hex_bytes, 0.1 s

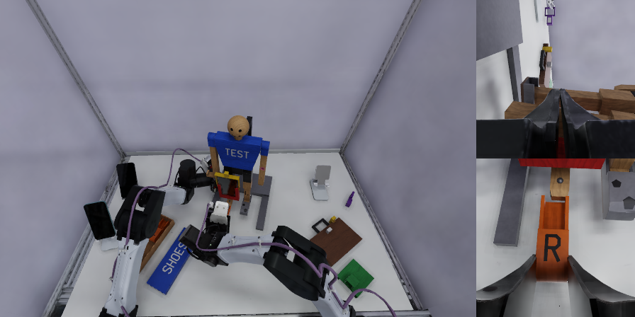R -64 771 409, 18 35 92, 98 2 -20, 31. L -28 726 567, 95 12 30, 13 -99 -1, 0. Camera 836, 0 72 69, 100 0 0

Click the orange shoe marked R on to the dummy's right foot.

8257FE8377FF80C7FFFFF8008008007FD807804FFF
